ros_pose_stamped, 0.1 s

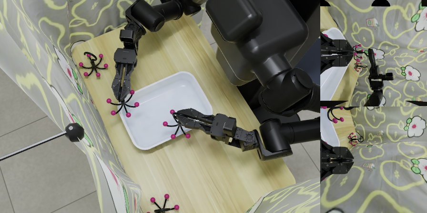R 443 -55 237, 55 82 -17, 83 -56 0, 9. L 280 104 229, 66 -73 -17, -74 -67 2, 8. Camera 514 413 1316, -16 -32 -93, -90 45 0
right_pose: {position: {x: 0.4428, y: -0.0554, z: 0.2375}, orientation: {x: -0.676, y: -0.358, z: -0.568, w: 0.304}}
right_gripper: {position: 0.0086}
left_pose: {position: {x: 0.2796, y: 0.1038, z: 0.2291}, orientation: {x: 0.703, y: -0.305, z: 0.584, w: 0.269}}
left_gripper: {position: 0.0085}

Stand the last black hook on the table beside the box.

right_pose: {position: {x: 0.4638, y: -0.1024, z: 0.2356}, orientation: {x: -0.681, y: -0.353, z: -0.570, w: 0.296}}
right_gripper: {position: 0.0001}
left_pose: {position: {x: 0.3307, y: 0.1443, z: 0.2275}, orientation: {x: 0.712, y: -0.286, z: 0.594, w: 0.241}}
left_gripper: {position: 0.0000}
